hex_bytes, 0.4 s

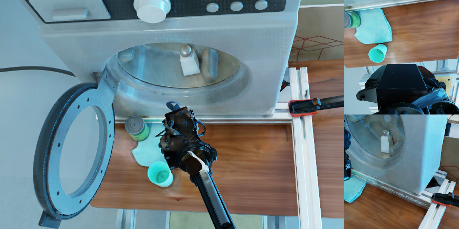R -83 667 173, -4 99 -10, 98 2 -17, 51. Camera 773, -16 92 36, 99 17 0

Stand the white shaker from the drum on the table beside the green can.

9637BE7837EFA5C7161C5
